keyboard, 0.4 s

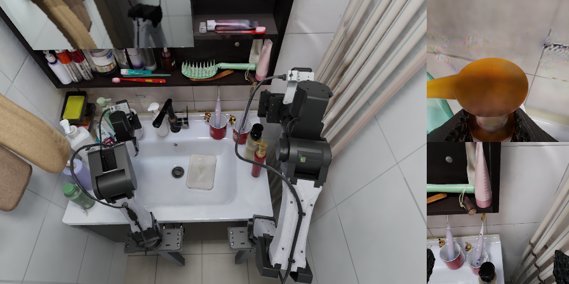R 180 463 429, 6 37 93, 100 0 -7, 94. L -373 800 641, -26 32 91, 96 -3 28, 30. Camera 946, -1 85 53, 100 1 0

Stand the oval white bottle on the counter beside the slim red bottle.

L> d1 r16 x10
